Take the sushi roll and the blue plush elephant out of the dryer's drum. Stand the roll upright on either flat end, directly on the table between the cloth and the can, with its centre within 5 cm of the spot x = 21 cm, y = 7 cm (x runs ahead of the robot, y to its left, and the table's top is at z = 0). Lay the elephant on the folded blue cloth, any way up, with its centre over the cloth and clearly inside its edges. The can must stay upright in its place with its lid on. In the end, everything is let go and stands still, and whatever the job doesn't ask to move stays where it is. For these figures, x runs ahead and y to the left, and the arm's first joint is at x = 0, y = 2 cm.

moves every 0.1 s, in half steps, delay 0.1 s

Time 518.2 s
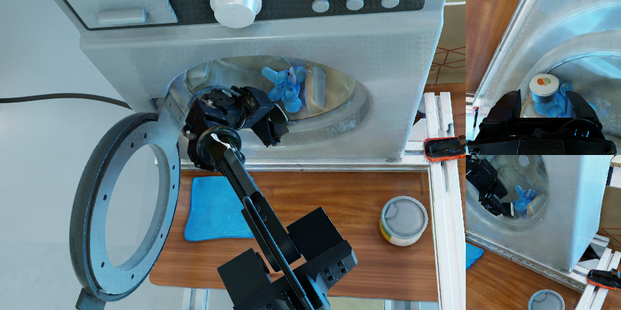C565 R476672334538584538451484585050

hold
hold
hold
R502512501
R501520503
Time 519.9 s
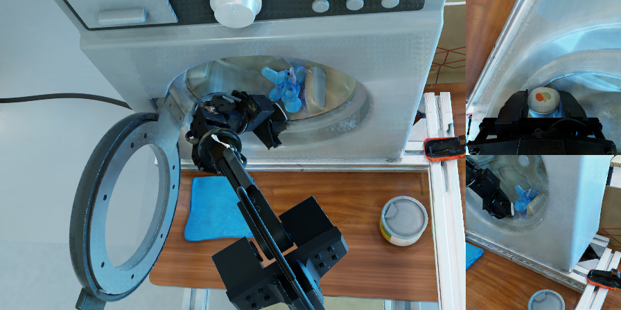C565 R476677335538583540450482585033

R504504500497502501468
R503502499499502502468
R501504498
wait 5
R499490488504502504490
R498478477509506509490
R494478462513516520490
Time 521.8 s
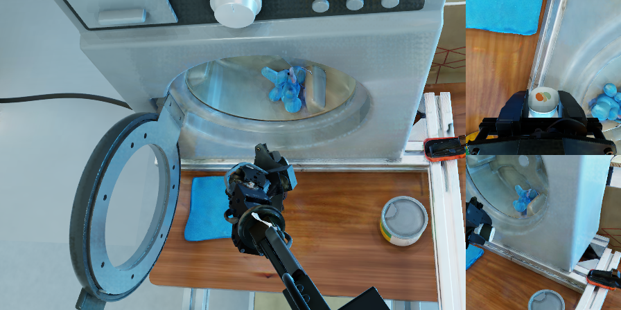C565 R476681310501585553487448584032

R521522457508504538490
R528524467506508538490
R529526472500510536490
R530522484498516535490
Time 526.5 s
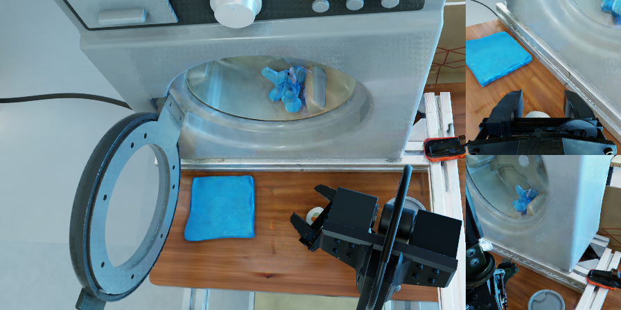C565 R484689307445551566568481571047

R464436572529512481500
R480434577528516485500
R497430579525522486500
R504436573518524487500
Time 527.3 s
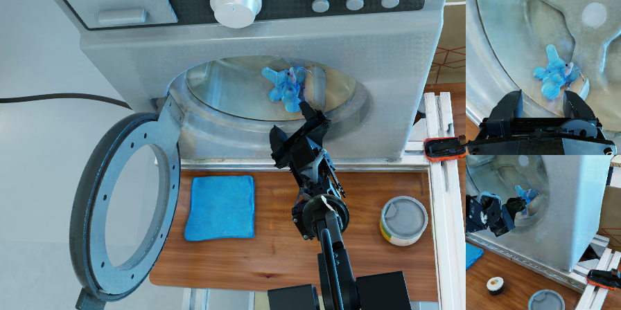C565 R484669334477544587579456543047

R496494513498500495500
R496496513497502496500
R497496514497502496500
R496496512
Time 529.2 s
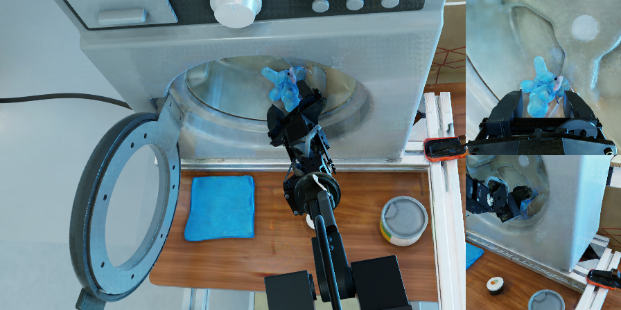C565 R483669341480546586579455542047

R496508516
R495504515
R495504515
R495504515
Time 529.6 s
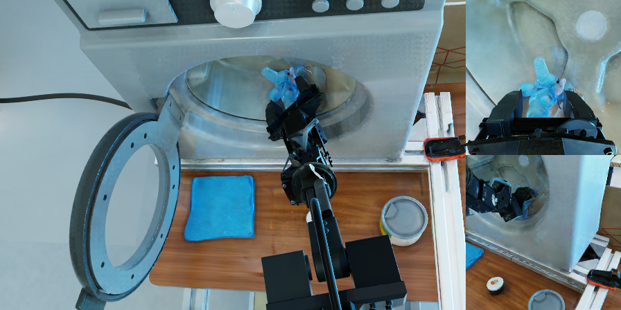C565 R483671343480547586579455543047

R496502512
R499502506
R500502504
R501500503502502501460
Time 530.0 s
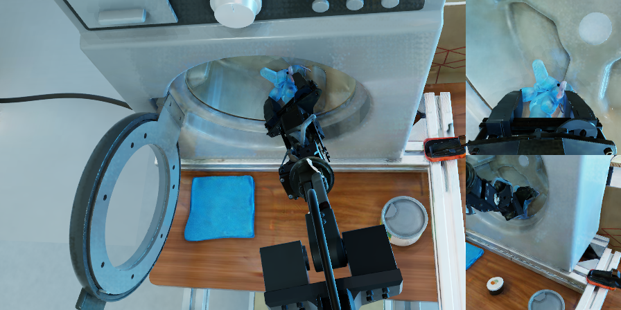C565 R482672345480547586578455543047

R501500503502502501460
R499498502502500501467
R500500500500500500484
R500498500500500500484
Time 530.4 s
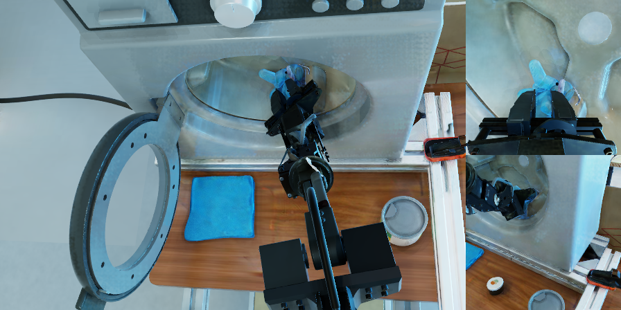C565 R482672345480546586579455542016

R500500500500500500484
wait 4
R495482491502500501490
R494464486505500503490
R479458465512500504490
R473460446513502504490
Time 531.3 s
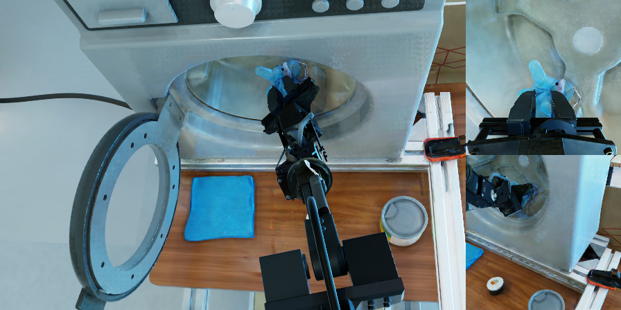C565 R481667343481542588580454539016

R472476453509498504490
R468486453509498504490
R466496443509500504490
R459500435508496502490
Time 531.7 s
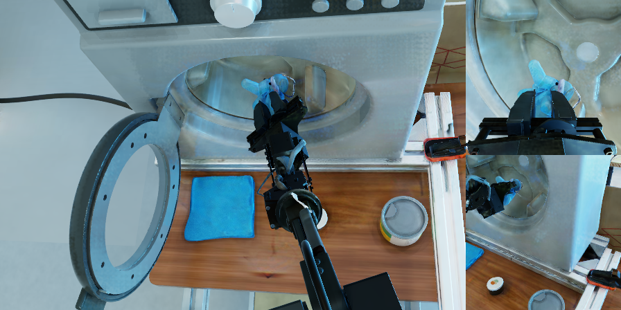C565 R475664333480536591581454536016

R455510438506496501490
R451520440505498503490
R450528439
R451536445499494497490
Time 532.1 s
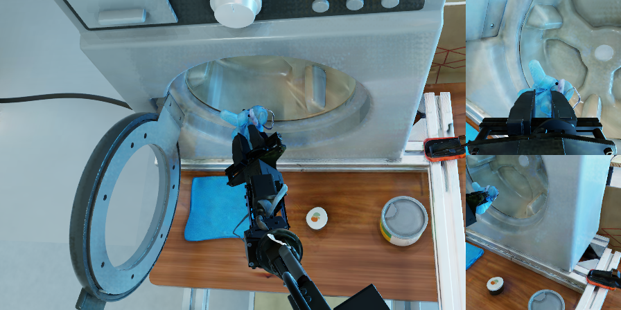C565 R466665322479530593583455533016

R452544449497494496490
R454548453496496496490
R456556458491496496490
R459560462489496495490
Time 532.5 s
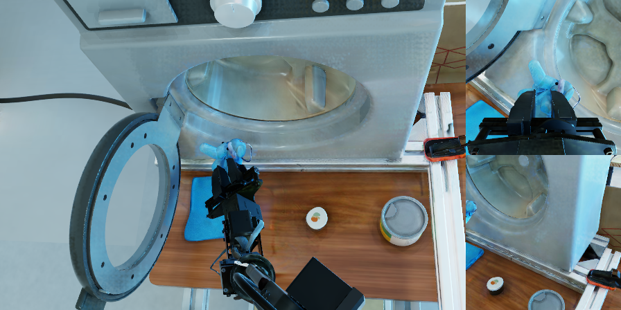C565 R457674314478533592581453536016

R466552470491500496490
R470550476491498496490
R472546484491500500490
R478540489492500498490
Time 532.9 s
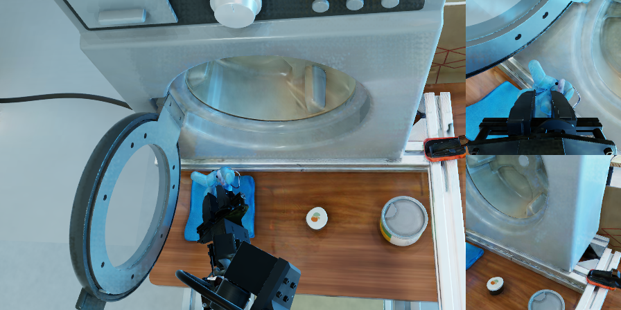C565 R452685308479540589579453540016

R483532494494500499490
R489528495494502499490
R493522496494502499490
R493520496495502502490
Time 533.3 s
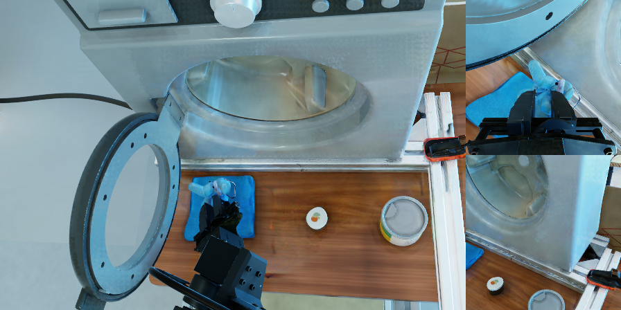C565 R449691307480544587577453542016

R496514500
R496514498497502501490
R496514498
R496516498
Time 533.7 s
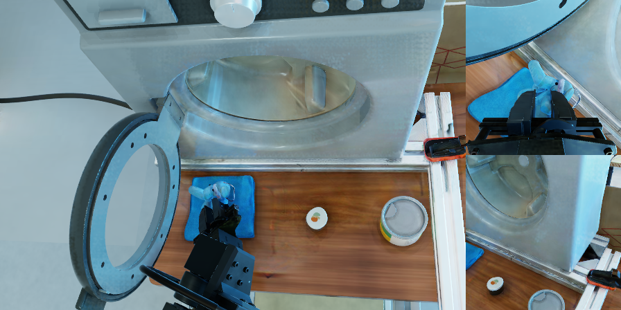C565 R449693307480546587577453542016

R498514499
R498506499
hold
R497498501
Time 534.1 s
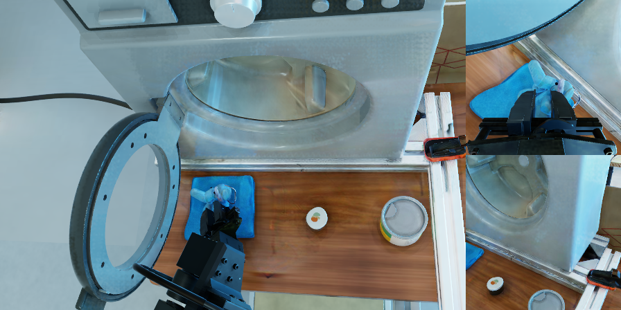C565 R448695307481546587578453542016

hold
hold
R497498501499500502535
R498500499497500501535
R500500500499500502527
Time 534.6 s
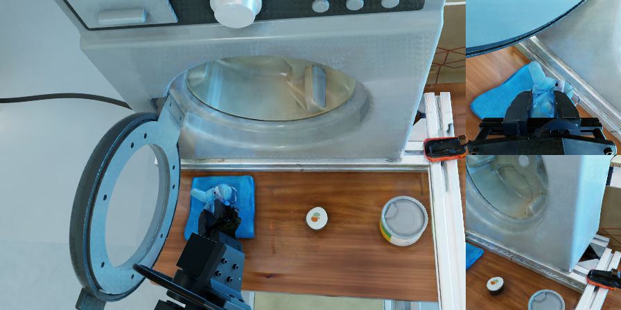C565 R448695307481546587578453542042

R500500500500500500508
hold
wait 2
R506490483
R513480469
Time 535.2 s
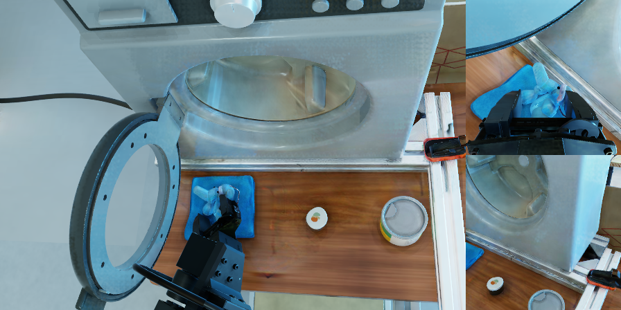C565 R448694307480545587579454542050

R526458461
R537442461
R544430479
R547426494
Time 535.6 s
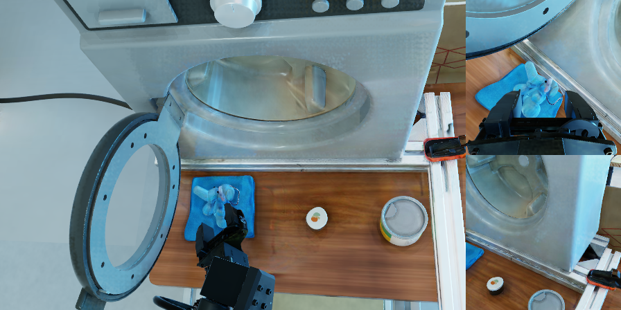C565 R454682299478546586577454544050

R547432510
R549440518501506503500
R535466515499506502500
R521488508500508504500
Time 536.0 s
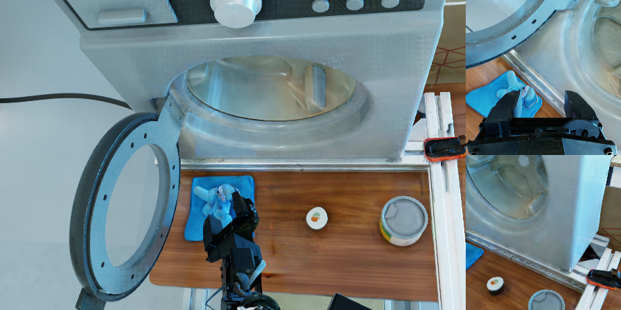C565 R459672301477544587578455544050

R512500504
R511502501
R511504501
R511504501
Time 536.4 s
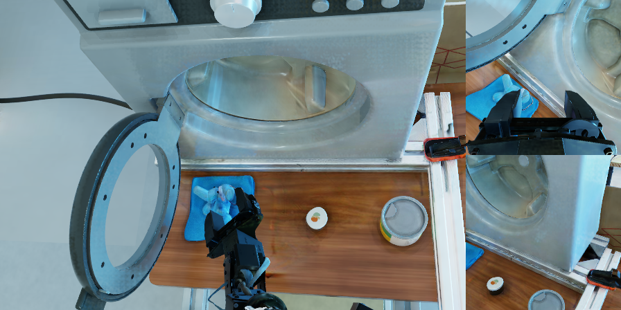C565 R460672301478545587578456543050

R508504502
R506502501
hold
hold
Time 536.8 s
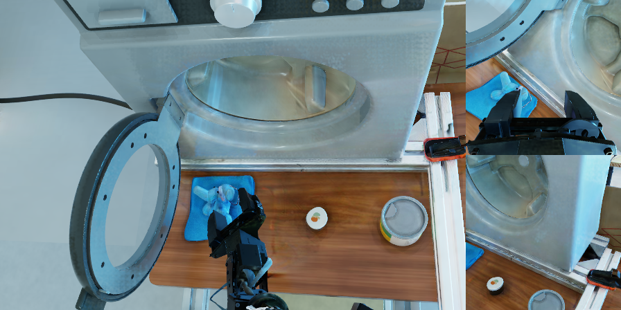C565 R461673301479545587579455543050

hold
hold
hold
hold
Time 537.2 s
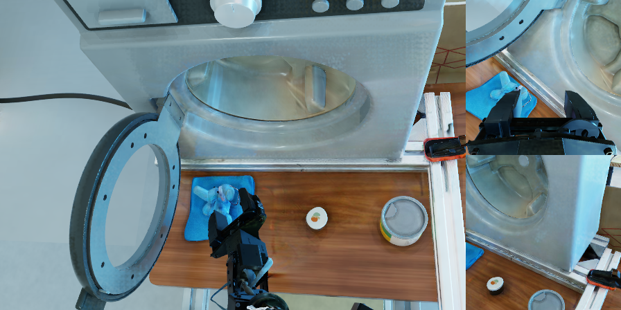C565 R461673301479545587579455543050

hold
hold
hold
hold
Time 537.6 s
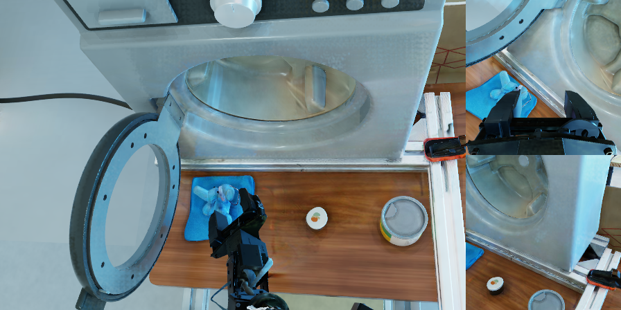C565 R461673301479545587579455543050

hold
hold
hold
hold
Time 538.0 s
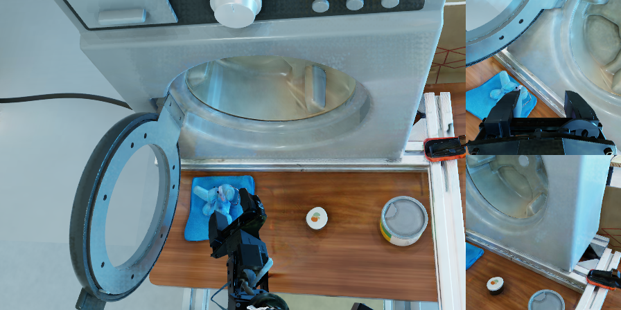C565 R461673301479545587579455543050

done
